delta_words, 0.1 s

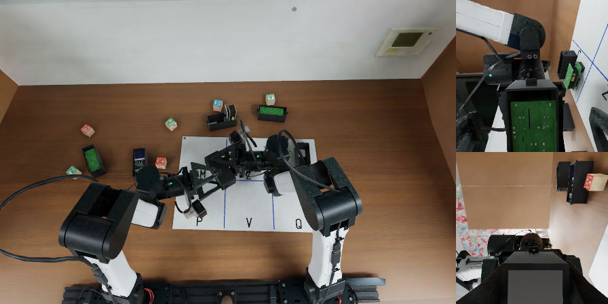R -38 750 349, -100 0 -3, 0 100 -2, 40. L -28 752 297, 98 -1 21, 0 100 1, 93. Camera 899, 0 89 45, 100 0 0

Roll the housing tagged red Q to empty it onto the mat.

R right 0 close 14 L left 33 up 3 away 10 tipnear 1 ccw 12 tipright 1 open 1
